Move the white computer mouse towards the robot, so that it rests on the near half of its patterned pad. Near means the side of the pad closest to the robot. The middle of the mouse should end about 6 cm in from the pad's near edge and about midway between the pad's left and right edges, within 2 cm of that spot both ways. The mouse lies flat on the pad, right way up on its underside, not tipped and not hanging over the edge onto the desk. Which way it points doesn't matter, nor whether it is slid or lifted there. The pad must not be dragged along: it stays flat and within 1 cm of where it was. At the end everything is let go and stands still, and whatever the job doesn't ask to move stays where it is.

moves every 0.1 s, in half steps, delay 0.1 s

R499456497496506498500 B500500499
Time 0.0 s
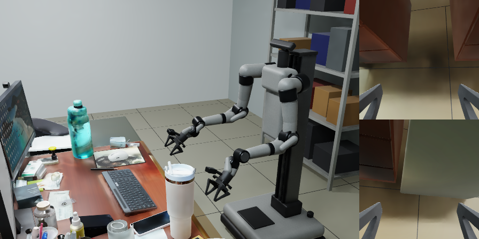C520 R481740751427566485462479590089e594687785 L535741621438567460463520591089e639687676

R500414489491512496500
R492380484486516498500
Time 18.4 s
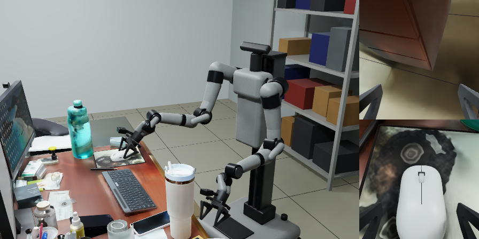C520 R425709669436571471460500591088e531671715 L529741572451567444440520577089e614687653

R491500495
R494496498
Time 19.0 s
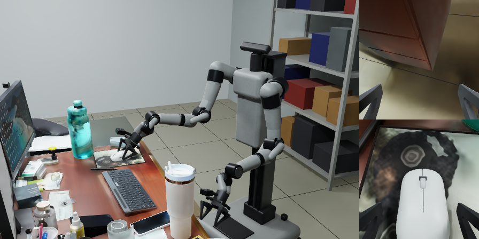C520 R424709669436571473460499592088e530669714 L529741572451567444440520577089e614687653

R500498497
hold
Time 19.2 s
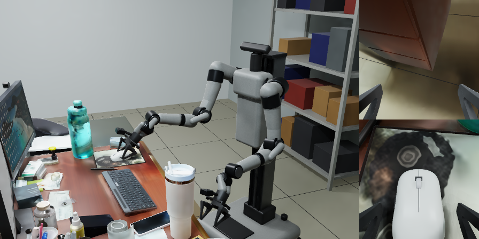C520 R424709669435571473460499592088e530669714 L529741572451567444440520577089e614687653

hold
hold
R500500500500500500494
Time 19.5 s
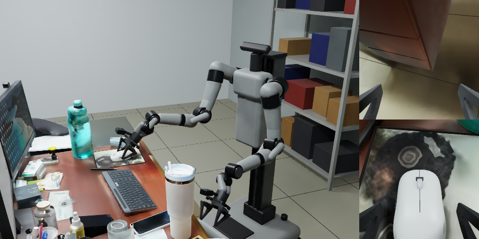C520 R424709669435571472460500592088e530669714 L529741572451567444440520577089e614687653

R500500500500500500494
R500500500500500500488
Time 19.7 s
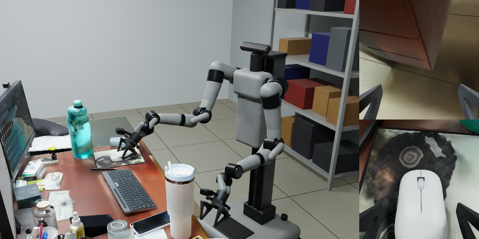C520 R424709668436571472460500592082e530669714 L529741572451567444440520577089e614687653

R499500502500500500488
R500500500500500500488
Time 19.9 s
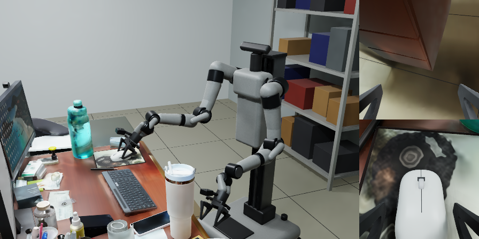C520 R424709669436571472460500592076e530669714 L529741572451567444440520577089e614687653

R500500500500500500488
R500500500500500500488
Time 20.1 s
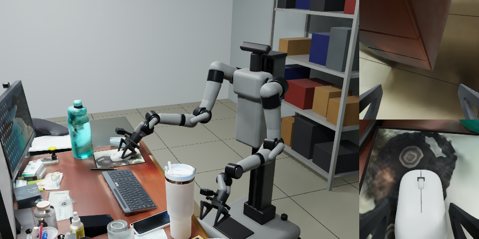C520 R424709669436571472460500592065e530669714 L529741572451567444440520577089e614687653

R500500500500500500488
R500500500500500500488
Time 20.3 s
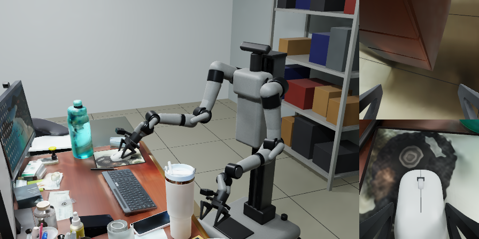C520 R424709669436571472460500592057e530669714 L529741572451567444440520577089e614687653

R500500500500500500488
R500500500500500500494
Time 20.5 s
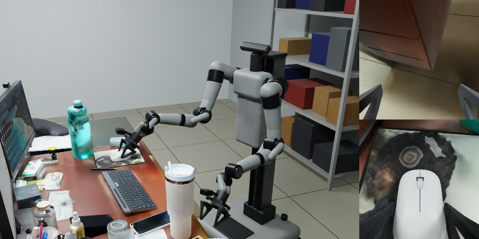C520 R424709669436571472460500592057e530669714 L529741572451567444440520577089e614687653

R500500500500500500494
R500496500500500500494
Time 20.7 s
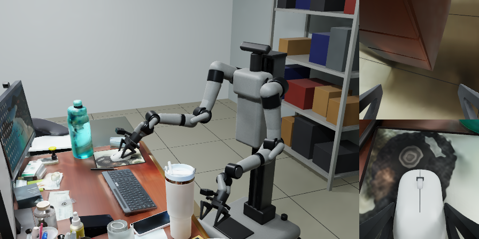C520 R424709669436571472460500592057e530669714 L529741572451567444440520577089e614687653

R500490500500500500504
R500484500
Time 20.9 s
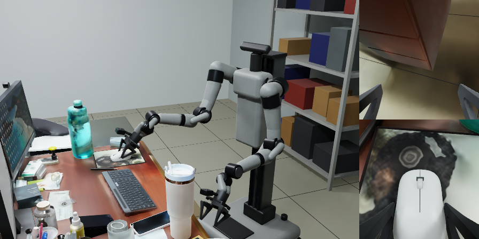C520 R424708669435571472460500592057e530669714 L529741572451567444440520577089e614687653

R498480499
R498486499
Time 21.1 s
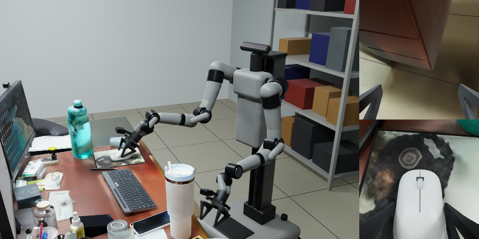C520 R424707669436571472460500592057e530669714 L529741572451567444440520577089e614687653

R498490499
R498494499
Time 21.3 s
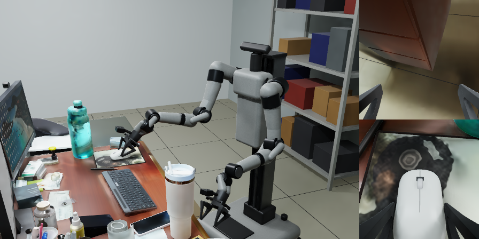C520 R424707669435571472461500592057e530669713 L529741572451567444440520577089e614687653

R500496500
R500496500
R498496499
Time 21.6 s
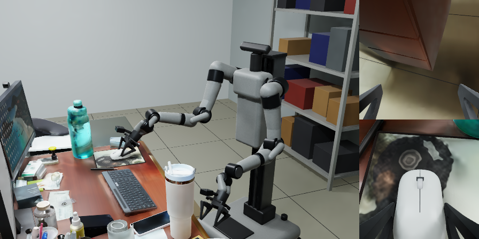C520 R424706669435571472461500592057e530669713 L529741572451567444440520577089e614687653

hold
hold
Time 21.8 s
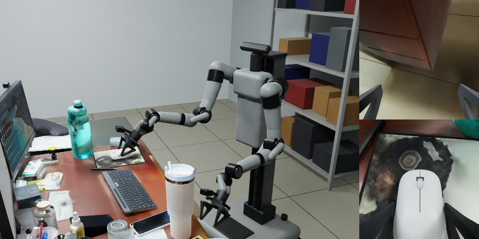C520 R423706669435571472461500592057e530669713 L529741572451567444440520577089e614687653

hold
hold
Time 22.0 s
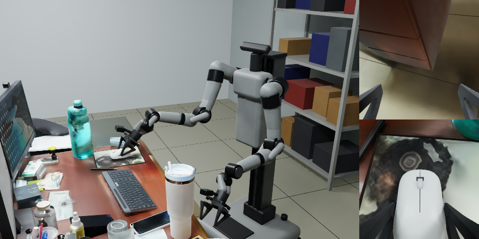C520 R423706669435571472460500592057e530669713 L529741572451567444440520577089e614687653

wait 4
R511498506
R520498510
R532500520
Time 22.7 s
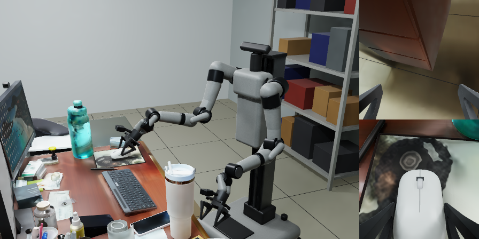C520 R425704669435570472460500592057e531671714 L529741572451567444440520577089e614687653

R540510526
R528512522
